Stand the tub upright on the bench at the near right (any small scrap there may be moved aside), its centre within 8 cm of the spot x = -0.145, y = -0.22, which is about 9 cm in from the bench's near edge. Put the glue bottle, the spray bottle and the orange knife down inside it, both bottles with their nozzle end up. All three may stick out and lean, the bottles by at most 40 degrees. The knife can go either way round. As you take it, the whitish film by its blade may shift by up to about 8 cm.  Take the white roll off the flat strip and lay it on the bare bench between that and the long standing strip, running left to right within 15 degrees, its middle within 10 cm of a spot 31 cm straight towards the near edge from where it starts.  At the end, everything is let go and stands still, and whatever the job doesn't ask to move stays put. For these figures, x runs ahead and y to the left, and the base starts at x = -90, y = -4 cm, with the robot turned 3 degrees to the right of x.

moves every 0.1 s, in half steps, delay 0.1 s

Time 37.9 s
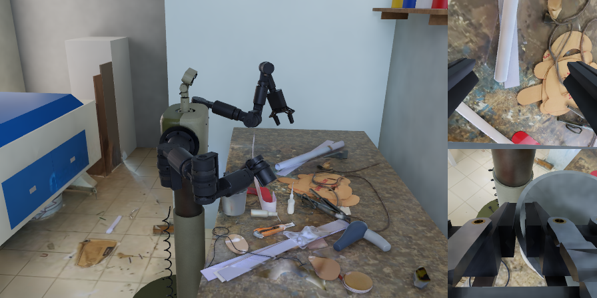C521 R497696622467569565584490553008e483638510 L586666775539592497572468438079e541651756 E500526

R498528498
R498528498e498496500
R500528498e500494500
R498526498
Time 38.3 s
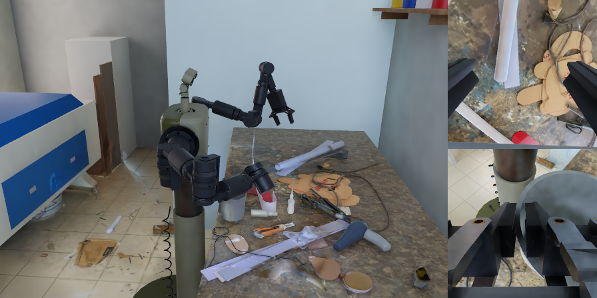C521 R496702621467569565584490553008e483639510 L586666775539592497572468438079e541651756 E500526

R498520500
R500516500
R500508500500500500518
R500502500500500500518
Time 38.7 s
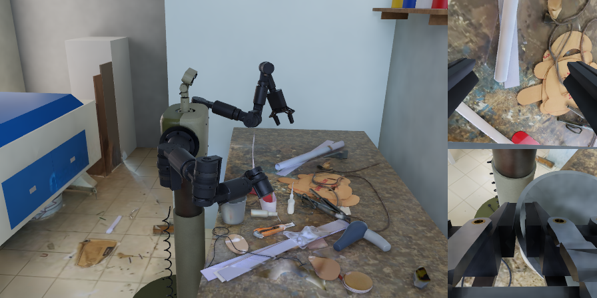C521 R496705621467569565584490553011e483639510 L586666775539592497572468438079e541651756 E500526

R500500500500500500515
hold
hold
hold
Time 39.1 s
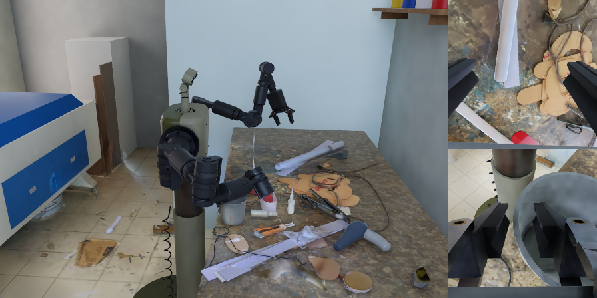C521 R496705621467569565584490553025e483639510 L586666775539592497572468438079e541651756 E500526

hold
R502490496500500500539
R503478492500500500539
R505474492500500500529
R505474492500500500509
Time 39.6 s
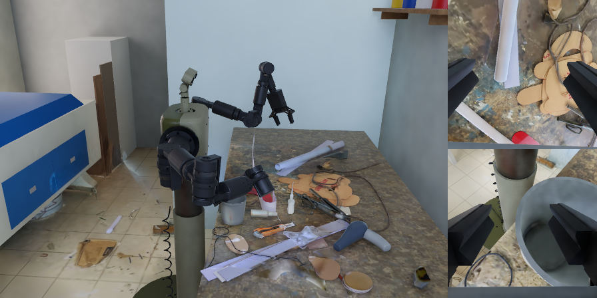C521 R496702620466569565584491554063e482638510 L586666775539592497572468438079e541651756 E500526

R503474492
R503472492e494478500
R505472492e494476500
R506482496
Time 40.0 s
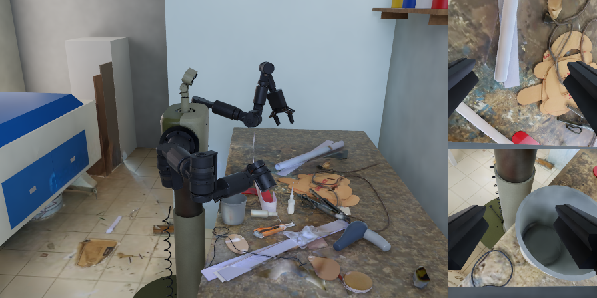C521 R497696618467568565584491553063e481636510 L586666775539592497572468438079e541651756 E500526

R502494498
hold
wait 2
R500486500500500500494
R500474500500500500494
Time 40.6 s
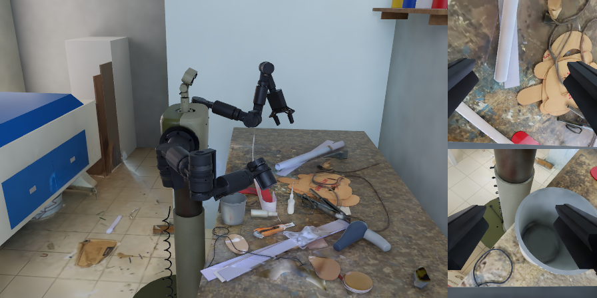C521 R497694618466568565584491553063e481634510 L586666775539592497572468438079e541651756 E500526

R500472500500500500489
R500474500500500500489
R500472500500500500489
R500482500500500500489
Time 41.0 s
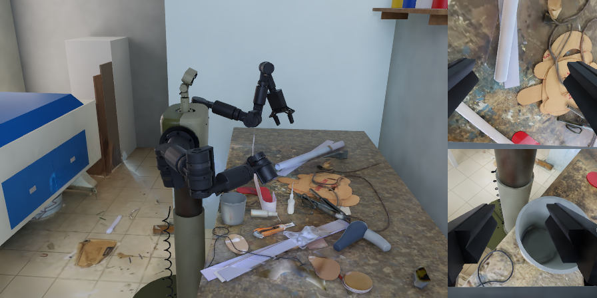C521 R497688618466568565584491553044e481632510 L586666775539592497572468438079e541651756 E500526

R500494500500500498489
R500498500500500500490
hold
hold
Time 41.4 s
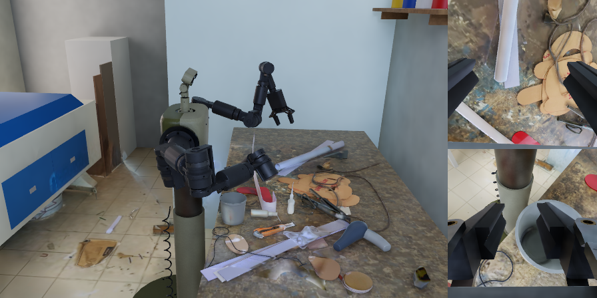C521 R497687618467569565584491553032e481632510 L586666775539592497572468438079e541651756 E500526

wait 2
R504502500e502500500
R514508497496502500500e508500503
R526512492490506499500e516500507
R539516489484508499500e525502512
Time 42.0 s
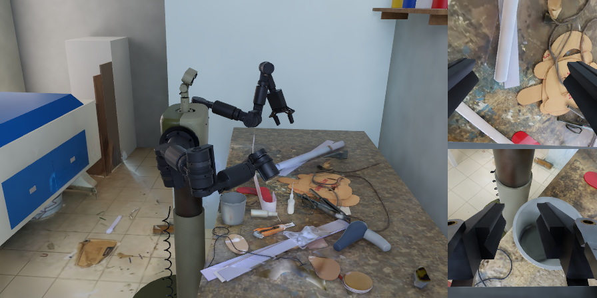C521 R500689617468571563585493551032e483632511 L586666775539592497572468438079e541651756 E500526

R551522489482512501500e535502518
R561524486480516501500e540504521
R573524485476518502500e546504527
R581524486474522502500e554506532
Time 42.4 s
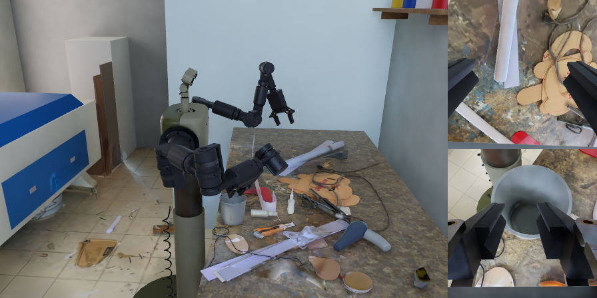C521 R514693614474580554591501541032e491633515 L587666774539592497572468438079e541651756 E500526

R589522488474528502500e555510536
R598520491474534502500e557510542
R600516495474538504500e559514548
R600514499476540506500e560516554
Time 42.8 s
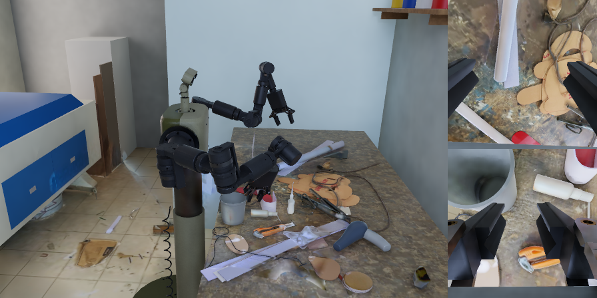C521 R535697612485589543598510514032e503635524 L587666774539592497572468438079e541651755 E500526

R596512501478544505500e558520558
R593512506478550507500e556524562
R587512508481552509500e553524567
R575512513483556513500e549526569
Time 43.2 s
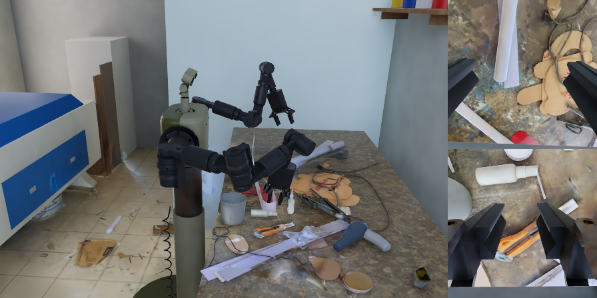C521 R555700612493595532595515474032e515639537 L587666774539592497572468438079e541651755 E500526

R561516516485558515500e543526571
R547520519485556517500e539528571
R535522520485558521500e535528574
R521526521486556523500e529528572
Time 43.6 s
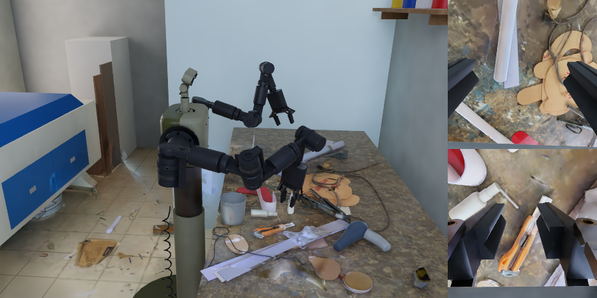C521 R567704616493597524570522432032e523645553 L587666774539592497572468438079e541651755 E500526

R506528524488554525500e523530573
R492528525486552527500e519528569
R484530523484550527500e515524567
R474528526486544527500e510524561
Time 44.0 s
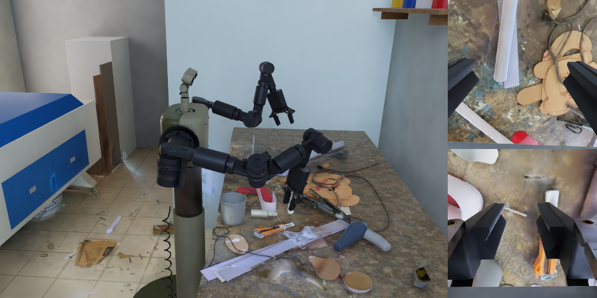C521 R566710620482597518532523408032e528651568 L587666774539592497572468438079e541651755 E500526

R467528522486540527500e506520558
R463524523484534525500e504518552
R463520521486528523500e503514548
R465516518487524521500e501512538
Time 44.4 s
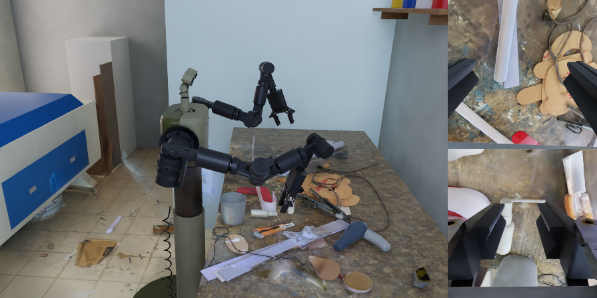C521 R559715625468594514501516401032e529655579 L587666774539592497572468438079e541651756 E500526

R471512514489518517500e500510530
R477508512493512511500e499508520
R486504505496508506500e499506510
R496502502e500500506
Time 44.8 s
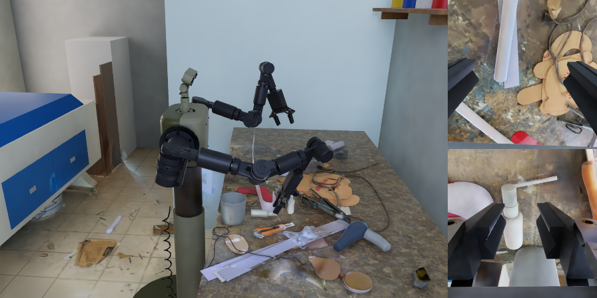C521 R554716627461591513490510401032e529656584 L587666774539592497572468438079e541651756 E500526

hold
hold
hold
hold
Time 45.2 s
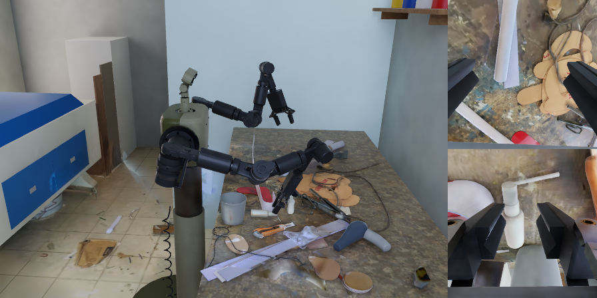C521 R553717627460591513489509401032e529657585 L587666774539592497572468438079e541651756 E500526

R499508508
R497516516
R499518516
R499524510
R498528504
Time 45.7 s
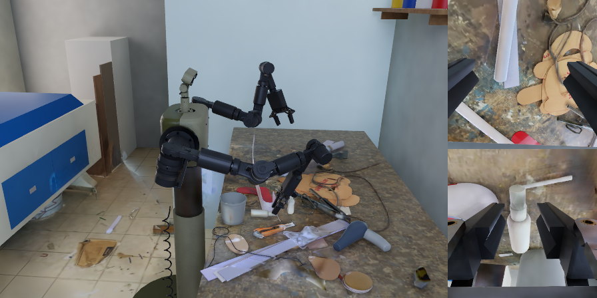C521 R553720630460591513489510401032e529658586 L587666774539592497572468438079e541651756 E500526

R498518502
R500516502
R500520500
R500512500500500500493
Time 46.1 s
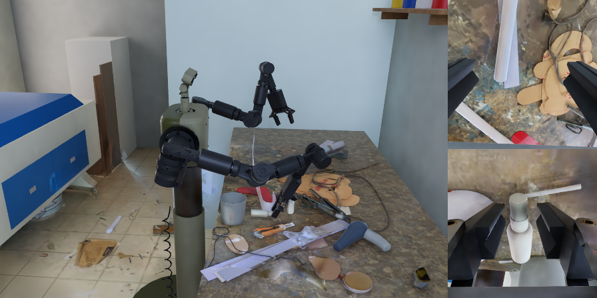C521 R553725631460591513489510401032e528660586 L587666774539592497572468438079e541651756 E500526

R500502500500500500493
R500500500500500500487
R500500498500500500487
R500500498500500500488
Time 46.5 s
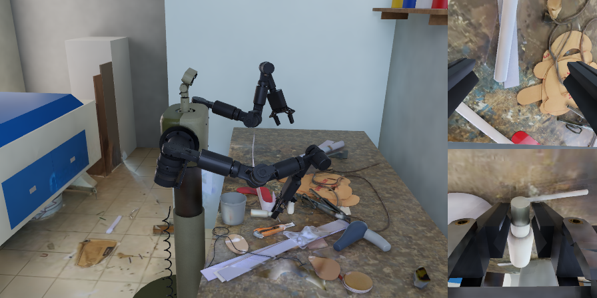C521 R553725631460591513489510401019e528661586 L587666774539592497572468438079e541651756 E500526

R500500500498500500489
R500500500498500500490
R500500500500500500493
hold
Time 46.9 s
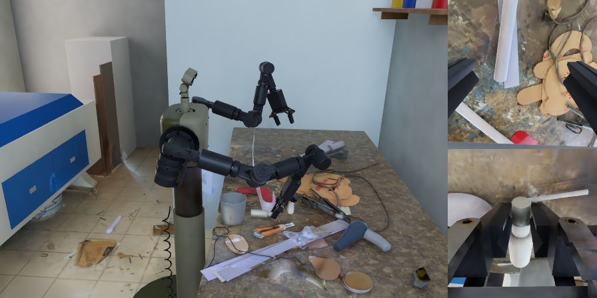C521 R553725631460591513489509401018e528660587 L587666774539592497572468438079e541651756 E500526

R500488498
R500476496
R500472496
R500472496
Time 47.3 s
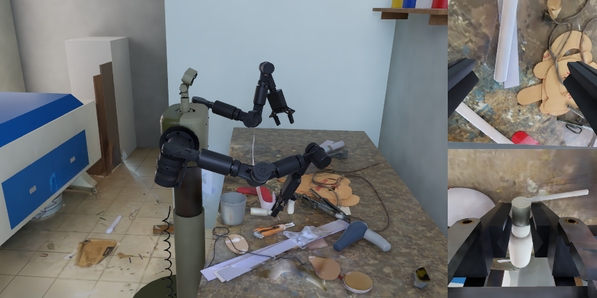C521 R553722631460591512490509401018e529659586 L587666774539592497572468438079e541651756 E500526

R500472496
R500472496
R500472496
R502478496
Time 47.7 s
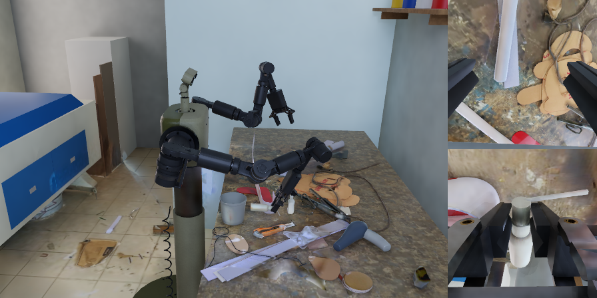C521 R553716630460591512490509401018e529656586 L587666774539592497572468438079e541651756 E500526

R502488498
hold
hold
hold
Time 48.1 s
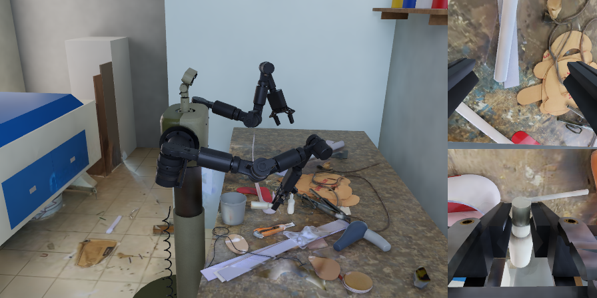C521 R553714629460591512490509401018e529655585 L587666774539592497572468438079e541651756 E500526

R502500500502498498490e500502496
R510496501510494493490e499504486
R520492505517486489490e500504474
R528488504523480482490e499504462
R532482504531474478490e497506450
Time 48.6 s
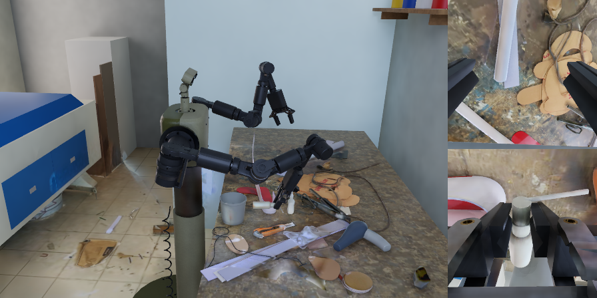C521 R557712631466592519501521402018e529656580 L586666774539592497572468438079e541651756 E500526

R532474504534468474490e494506440
R530466504536464467490e489506433
R522458504538458465490e485506425
R508450505540454463490e480504419
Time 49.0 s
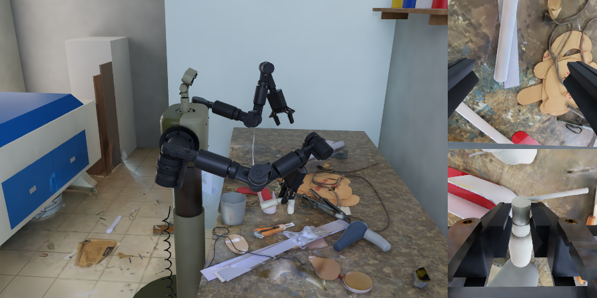C521 R563705632480590538536542417018e527657566 L586666774539592497572468438079e541651756 E500526

R494444504539450459490e474506414
R476440502539448457490e466506412
R456438503537448457490e460504410
R438438502535448460490e456500415
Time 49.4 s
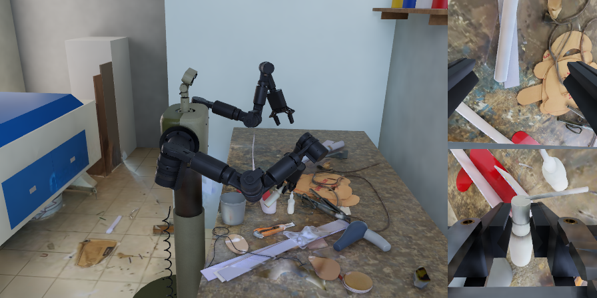C521 R558692633489581557578543454018e520658548 L586666774539592497572468438079e541651756 E500526

R422438501534448462490e452496419
R408440500534452466490e449494423
R398442501532454468490e445494428
R392446499530458472490e446492436
